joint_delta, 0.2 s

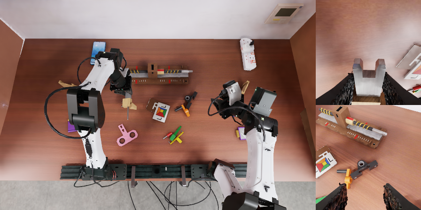R joints -20 65 50 -41 -39 -36, 296 -242 213, 63 44 -64, 52 -85 -8, 37. L joints -7 127 101 -74 16 -7, 378 158 70, -19 -26 -95, 6 -97 25, 30. Camera 38 5 903, 31 0 -95, 0 -100 0

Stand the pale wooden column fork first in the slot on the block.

L500491501504499500470
